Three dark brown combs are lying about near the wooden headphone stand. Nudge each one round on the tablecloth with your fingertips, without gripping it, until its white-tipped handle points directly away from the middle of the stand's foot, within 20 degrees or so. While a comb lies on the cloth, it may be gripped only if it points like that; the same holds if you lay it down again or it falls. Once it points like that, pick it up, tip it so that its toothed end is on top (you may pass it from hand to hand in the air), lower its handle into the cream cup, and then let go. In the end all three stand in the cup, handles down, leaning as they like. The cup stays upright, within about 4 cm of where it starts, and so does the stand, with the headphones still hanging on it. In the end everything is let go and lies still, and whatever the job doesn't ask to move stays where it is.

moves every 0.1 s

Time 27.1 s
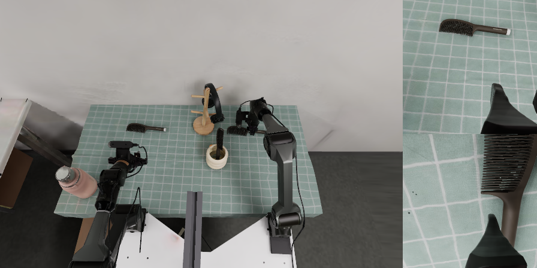C562 R570764397507600503514496599041 L435719342501573568600500498034

R500497499
R500497500
R500498500
hold
hold
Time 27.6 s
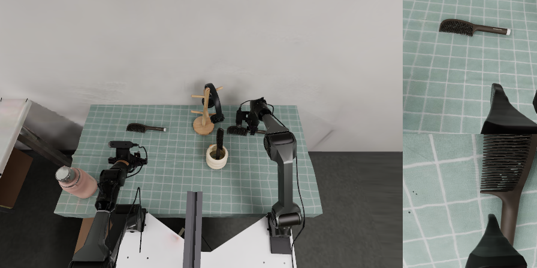C562 R570764397507600504514495599041 L435719342501573568600500498034

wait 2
R501503501
R502506502
R504514504
R506521505
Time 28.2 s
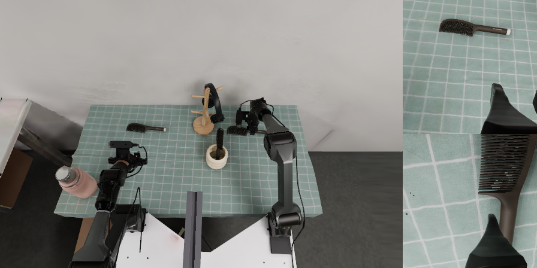C562 R570765397507600505514494599041 L435719342501573568600500498034

R507526505
R506525505
R504518505
R503513504
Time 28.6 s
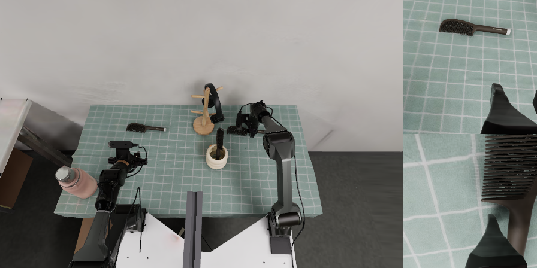C562 R571772398507600504515495599041 L435719342501573568600500498034

R502507504500499499495
R502505503500499499495
R502504502500500499493
R501504502500500500493
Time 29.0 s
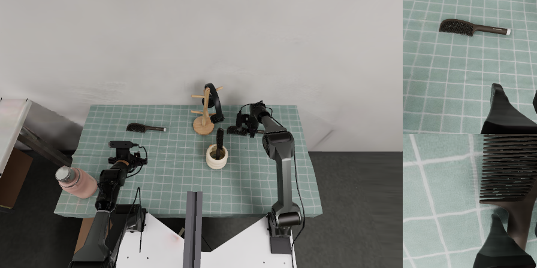C562 R571773398507600504515495599034 L435719342501573568600500498034

R501504502500500500493
R501503501499499500493
R501503501500499500493
R501501501500500500493
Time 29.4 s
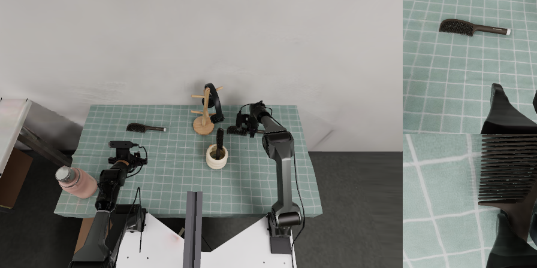C562 R571773398507600504515495599023 L435719342501573568600500498034

R501501500499500500493
R501501500500500500493
R501501499499500500493
R501501499499500500495
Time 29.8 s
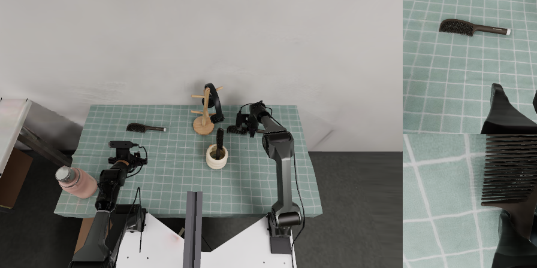C562 R571773399507600505515494599020 L435719342501573568600500498034

R501501499499500500495
R501501499500500500507
hold
hold
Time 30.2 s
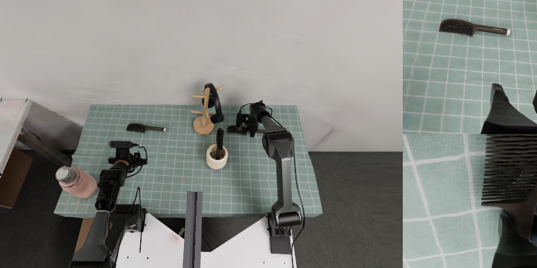C562 R572773399507600505514494599020 L435719342501573568600500498034

R500495498499500500490
R500489498
R500473493500503500490
R500457489501505501490
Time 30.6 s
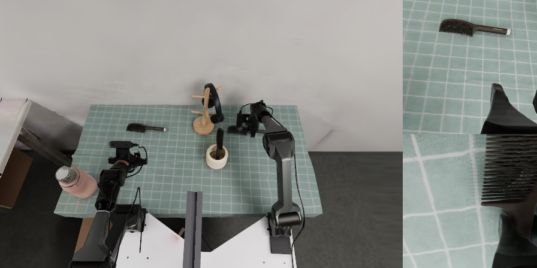C562 R572770398508600503515495599020 L435719342501573568600500498034

R500442476505513503490
R501436463507519505490
R500436452511525508490
R497439449515528511490
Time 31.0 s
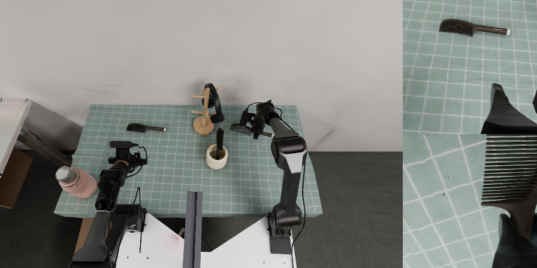C562 R573751384505600508534491594020 L435719342501573568600500498034

R490444448520530515490
R483449447522531518490
R467454453523529523490
R453458458523527527490
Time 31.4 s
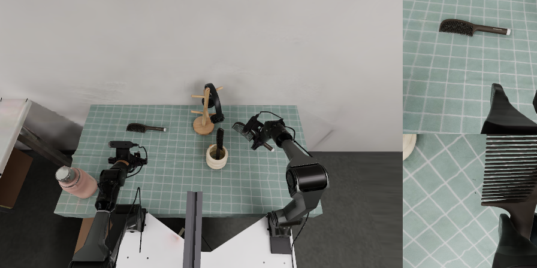C562 R567735366495595530564480574020 L435719342501573568600500498034

R437460465521521531490
R429461470519516534490
R425461473517510537490
R425461475515508538490
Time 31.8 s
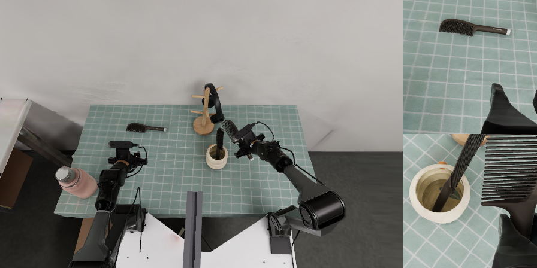C562 R544725356472581551580491559020 L435719342501573568600500498034

R431465483514507538490
R437469490513508538490
R449479508514510532490
R459486522514513527490
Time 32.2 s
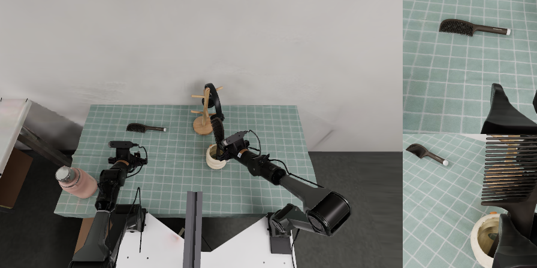C562 R525718355452559565585512552020 L435719342501573568600500498034

R470499534514513519490
R479507540515514513490
R489507534513511508490
R494501526511508505490
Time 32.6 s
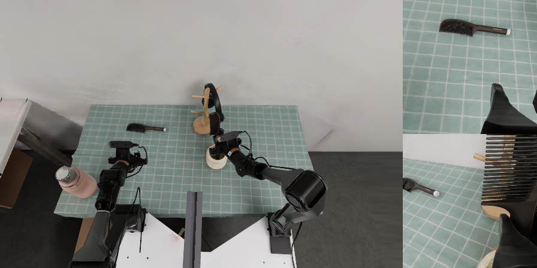C562 R520724366457546578590514542020 L435719342501573568600500498034

R496494516508505504490
R496491510506503504490
R496490506505502503490
R495490504504500503490
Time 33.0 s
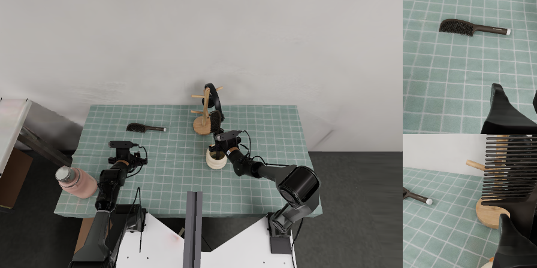C562 R521725369459542581591513539020 L435719342501573568600500498034

R494490503503500503490
R494489502503500503490
R494490502503499502490
R495490502503500502490
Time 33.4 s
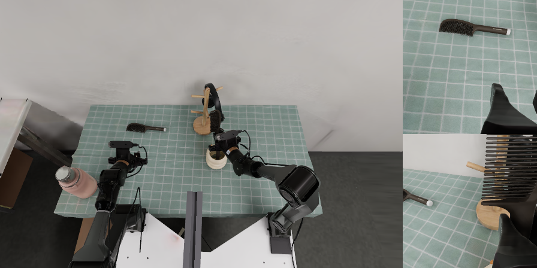C562 R520724369459541581591513539020 L435719342501573568600500498034

R496491501503500502490
R497494500
R499496500
hold
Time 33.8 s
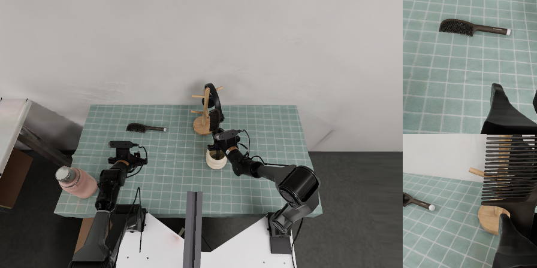C562 R519723369459539582591514539020 L435719342501573568600500498034

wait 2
R500502499
R499505498
R498515494
R498526491
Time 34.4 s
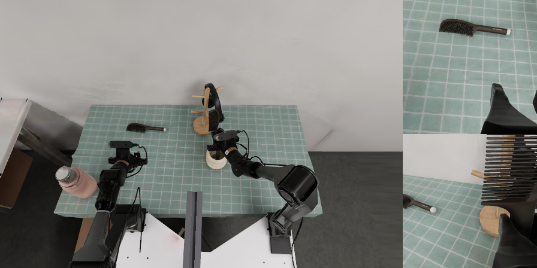C562 R518723369458537583591513540020 L435719342501573568600500498034

R499538487
R500543485
R500542484
R499540484498499500490
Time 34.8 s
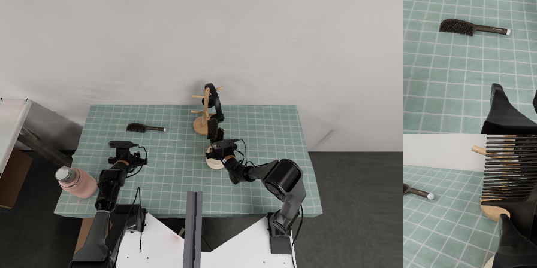C562 R517735365459538583591513539020 L435719342501573568600500498034

R500534486
R500530487
R501522490
R502517492
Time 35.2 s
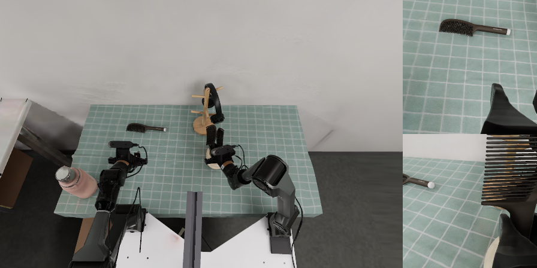C562 R516742362458538583591513540020 L435719342501573568600500498034

R503512494
R503509495
R503508495
R503508496
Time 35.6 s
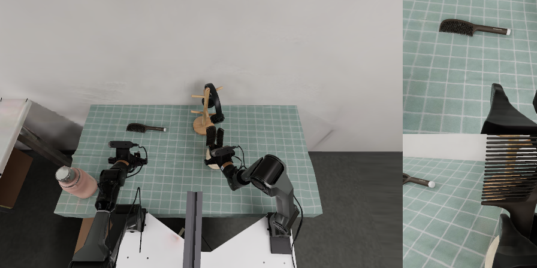C562 R516743362458537583591513540020 L435719342501573568600500498034

R504508496
R504507496
R503506497
R501504498
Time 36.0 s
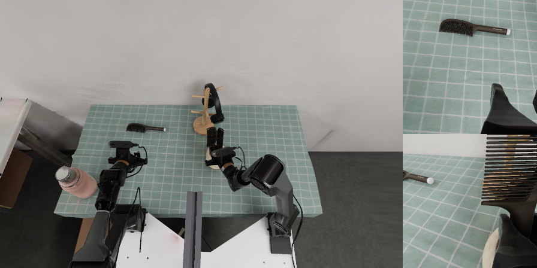C562 R517745361458539582591513540020 L435719342501573568600500498034

R500502499
hold
hold
hold
R500500500500500500515
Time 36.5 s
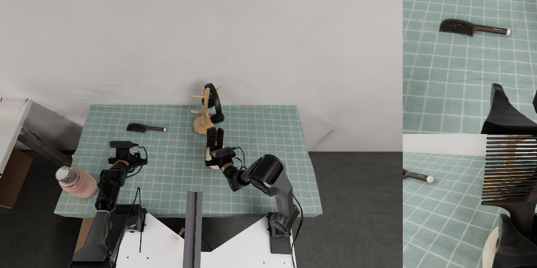C562 R517745361458539582591513540021 L435719342501573568600500498034

R500500500500500500515
R501499499500500500511
R501497498
R503494494
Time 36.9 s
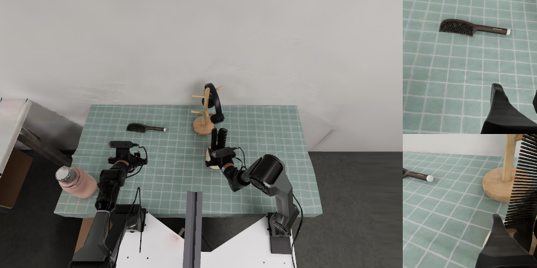C562 R517745360458539582591513540034 L435719342501573568600500498034

R505489492
R508485487
R511484483
R517485478498501497500
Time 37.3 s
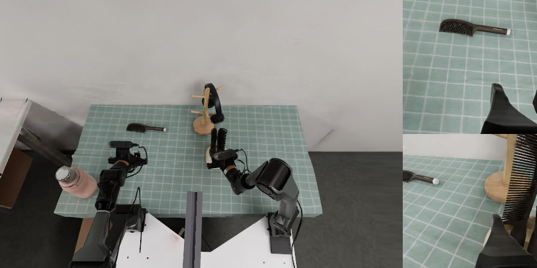C562 R519740356457538582590514541034 L435719342501573568600500498034

R522485476495502495500
R523487473491502493500
R522490470487501492500
R516496473487499493500
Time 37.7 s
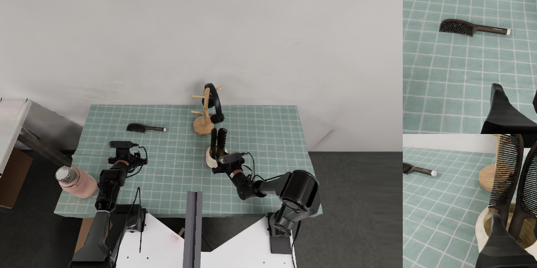C562 R525734347460546579592513538034 L435719342501573568600500498034

R511500476488498495500
R505502484492498497500
R502502490495498498500
R501502494497499499500
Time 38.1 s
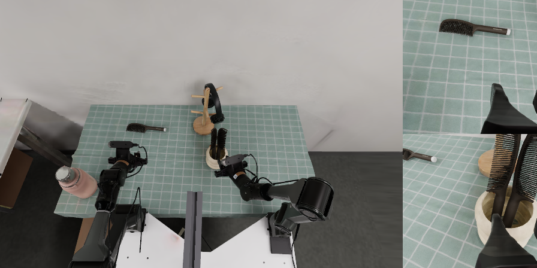C562 R527734342461553575591513538034 L435719342501573568600500498034

R500501496
R500501497
R500501498
R500501498
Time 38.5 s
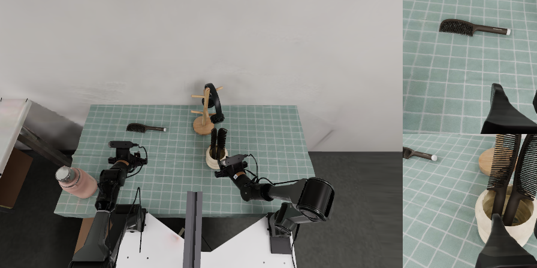C562 R527734342461554574591513539034 L435719342501573568600500498034

R500501498
hold
hold
hold
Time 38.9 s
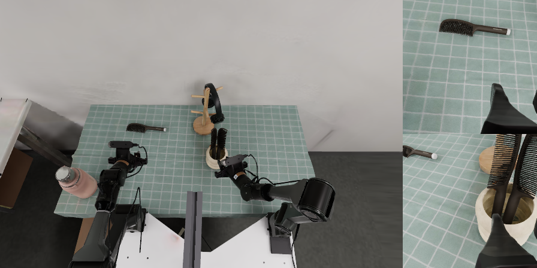C562 R527734342461555574591514539034 L435719342501573568600500498034

hold
R508497500498500501500 L500501505497500500466
R516495500496500502500 L500502511494500500466
R535492497493501503500 L501507527488500499481
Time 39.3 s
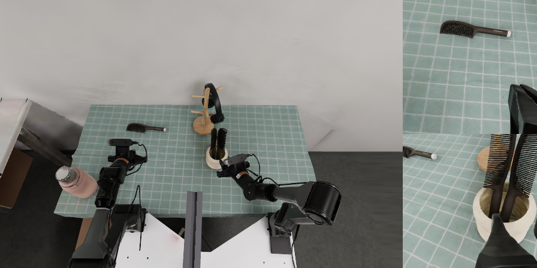C562 R530733341460556572591517538034 L435718344501575567600500498000

R550489495491501503500 L503515540482500498500
R560488494491504499500 L505524552479500498500
R563489494492506495500 L507531558477500498500
R568487496493510488500 L509540563478500498500
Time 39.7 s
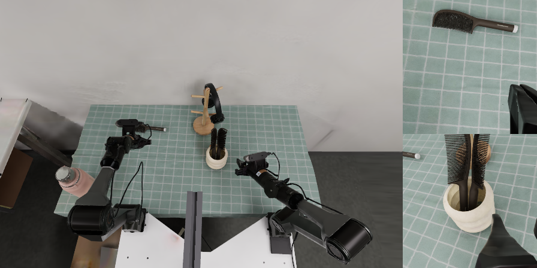C562 R549728339464562570593521530034 L436726362502588547600499499000

R574483499493515484500 L510548564478500498500
R580476500493520480500 L511552564481499498500
R585468502494525478500 L513555563483499499500
R570470500496522483500 L516558562486499499500
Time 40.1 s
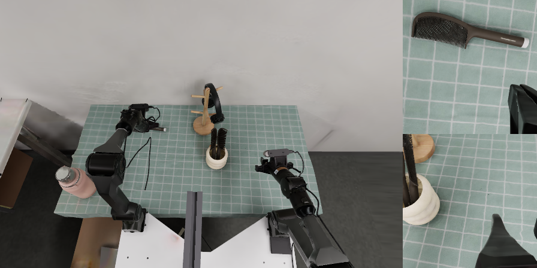C562 R574720338491572569600503509034 L440742385502596529600497501000

R552475498497518488500 L517558561489499499500
R530484498499511493500 L517553556492499499500
R517489500500506496500 L517547552495499500500
R509493501501504498500 L514533537497499500500
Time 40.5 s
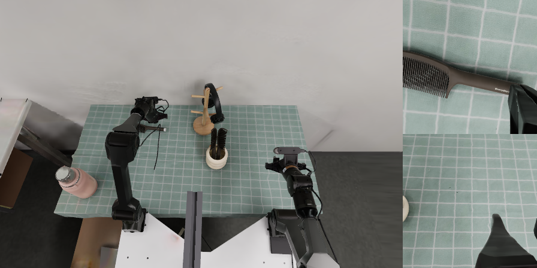C562 R584717337505574567600495498034 L446758404502598522600497502000

R505494502 L511522524
R503494503 L507512511
R502494503 L505508505
R501494503 L503506500
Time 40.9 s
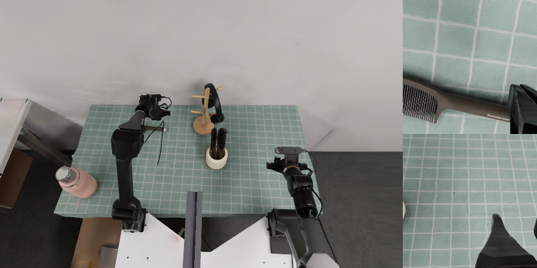C562 R585716337507574567600495496034 L448761409502598522600497503000

R501495503 L503506497
R501497501 L503506496
L503505497
L502505497
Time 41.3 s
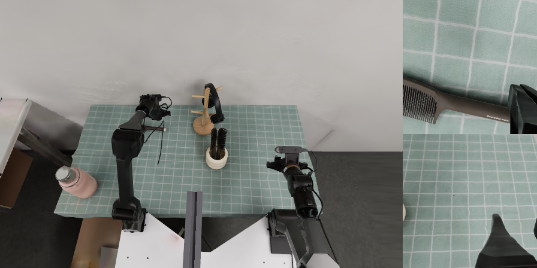C562 R585715337507573568600494496034 L448762409502598521600497503000

L502505497
L501503498
hold
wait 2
L500506500
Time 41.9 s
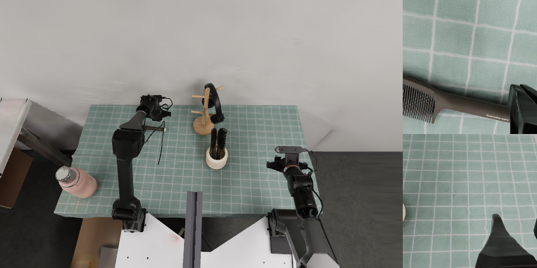C562 R585715337507573568600494496034 L448763409502598520600497503000

L500512501
L501522502
L502530504
L504525496501506501500
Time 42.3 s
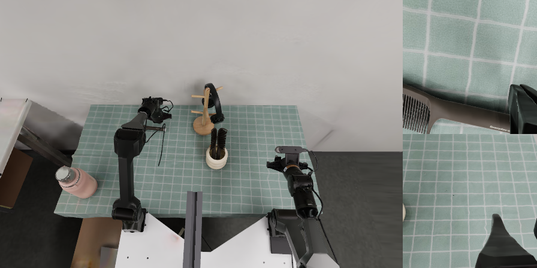C562 R585715337507573568600494496034 L449769408502598519600498503000

L505518487500511502500
L504509473499521504500
L503502465499528506500
L496499459498532507500
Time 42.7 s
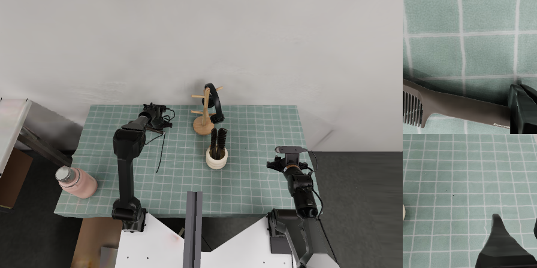C562 R585715337507573568600494496034 L449773399502599515598501481000

L489500457497534507500
L479500461497534507500
L470499465498534507500
L460499473498533506500
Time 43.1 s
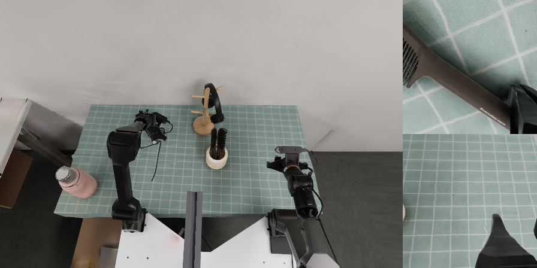C562 R585715337507573568600494496034 L443773386500599510584505446000

L455499478497533506500
L452499488497532505500
L452498494497532505500
L452498503496532504500
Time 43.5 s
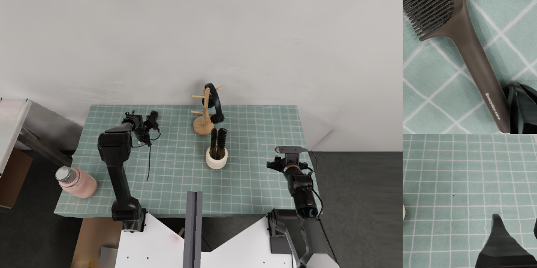C562 R585715337507573568600494496034 L428773383499600508559507420000

L454498512496532503500
L458499522495533502500
L463499527495532501500
L472495527495530500500
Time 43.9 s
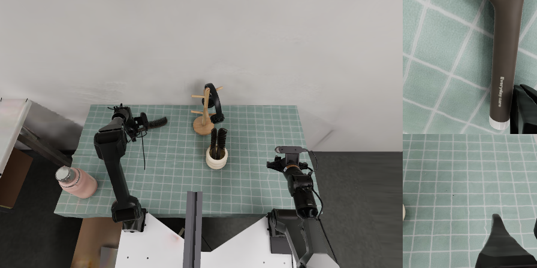C562 R585715337507573568600494496034 L415773392498600504527504404000

L480491525495527499500
L497483517496520499500
L510475510497512499500
L529477507499505503540
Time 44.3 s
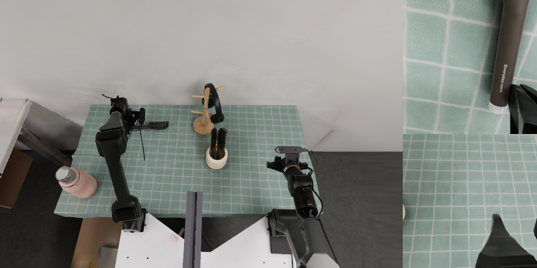C562 R585715337507573568600494496034 L413768398498600500507500400005

L544480509501502507540
L542485510503500509531
L532488508504499510511
L516492504503499507500
